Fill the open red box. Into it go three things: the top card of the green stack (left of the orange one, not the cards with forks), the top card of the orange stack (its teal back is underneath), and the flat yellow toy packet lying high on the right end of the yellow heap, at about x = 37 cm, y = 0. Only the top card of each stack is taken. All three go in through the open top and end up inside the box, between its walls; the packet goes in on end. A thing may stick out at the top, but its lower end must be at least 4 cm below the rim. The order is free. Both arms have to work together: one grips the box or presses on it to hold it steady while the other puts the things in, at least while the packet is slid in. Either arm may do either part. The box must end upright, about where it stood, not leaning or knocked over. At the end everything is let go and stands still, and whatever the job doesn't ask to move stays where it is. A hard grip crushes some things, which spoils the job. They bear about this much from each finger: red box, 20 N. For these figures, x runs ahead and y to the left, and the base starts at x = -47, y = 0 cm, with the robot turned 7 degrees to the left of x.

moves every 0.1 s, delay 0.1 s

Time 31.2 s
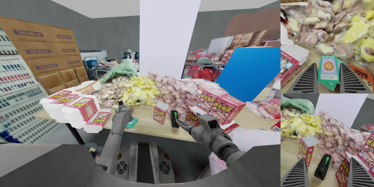C530 R575593341501533594595470509119e547560178 L447639408462554575589500546065e453597266 E500530

L499503501
L499503501
L499502501
L499501500500501501495
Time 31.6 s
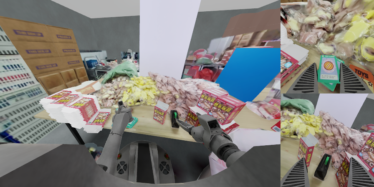C530 R575593341501533594595470509119e547560178 L447640409462554575589500546065e453597266 E500530

L499501500500501501495
L499501500500500500495
L500501500500500500495
L500501500500500500495
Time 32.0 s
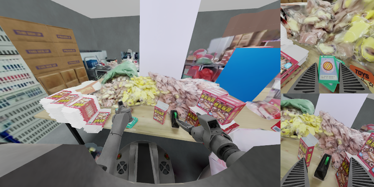C530 R575593341501533594595470509119e547560178 L447640409462554575589500545058e452597266 E500530

L500501500500500500495
L500501499500500500495
L500501499500500500495
L500501500500500500495
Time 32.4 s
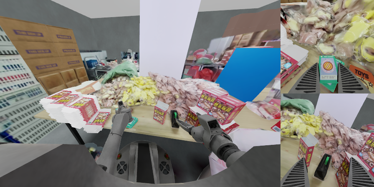C530 R575593341501533594595470509119e547560178 L447640409462554575589500545052e452597266 E500530

L500500500500500500495
L500500500500500500495
L500499500500500500507
L500497500
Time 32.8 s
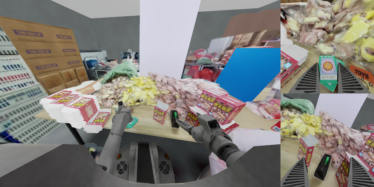C530 R575593341501533594595470509119e547560178 L447640409462554575589500545051e452597266 E500530

L500485500
L500473500
L500479501
L501490502
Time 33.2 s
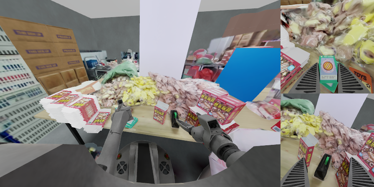C530 R575593341501533594595470509119e547560178 L447635408462554575589500545051e453597267 E500530

L500497501
L500496502
L500497501
hold
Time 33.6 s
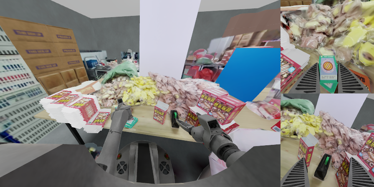C530 R575593341501533594595470509119e547560178 L447634409462554575589500545051e453597267 E500530

hold
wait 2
L501497500500505505500
L503494500501509509500
L504492496501513513500
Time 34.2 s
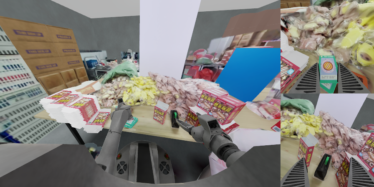C530 R575593341501533594595470509119e547560178 L448632409463552577591502541051e451597267 E500530

L505492494501514514500
L508491491501515515500
L511491490501515515500
L513490489501515515500
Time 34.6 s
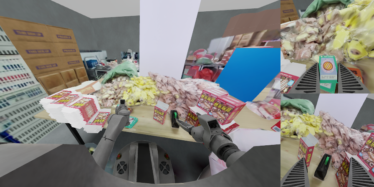C530 R575593341501533594595470509119e547560178 L453628407471544585596519523051e440597263 E500530

L515490489501515515500
L517490488501515515500
L517489488500515515500
L518489488500515516500
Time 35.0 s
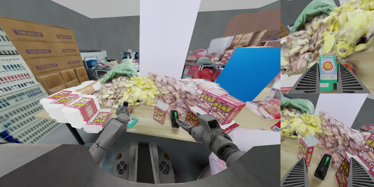C530 R575593341501533594595470509119e547560178 L460623403482538591593537503051e428594261 E500530

L519488489501515516500
L519486490502515516500
L519485490502514516500
L519486490501514515500
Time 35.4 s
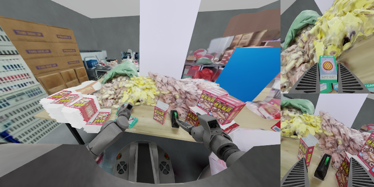C530 R575593341501533594595470509119e547560178 L469619398494535594582556484051e417589263 E500530

L519485492502514515500
L518484492503514516500
L518485492502514516500
L517484494502514516500
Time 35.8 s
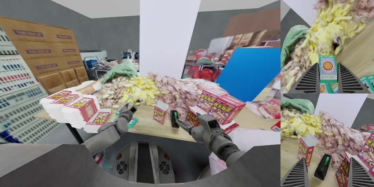C530 R575593341501533594595470509119e547560178 L479615393507534594564571470052e408581270 E500530

L517482495503514515500
L517482496504515515500
L516483496504515515500
L516482497504514515500e488471521
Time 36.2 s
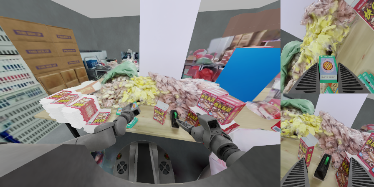C530 R575593341501533594595470509119e547560178 L488611389520534592541582460052e401570279 E500530

L517481498504514515500e491472521
L517483497504514515500
L516482498505514514500
L517480500505515514500
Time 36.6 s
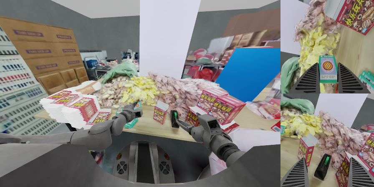C530 R575593341501533594595470509119e547560178 L495606386531537588514590458052e397559287 E500530

L518481499504515514500
L518481500505515514500
L518482500505515513500
L517485499504515514500
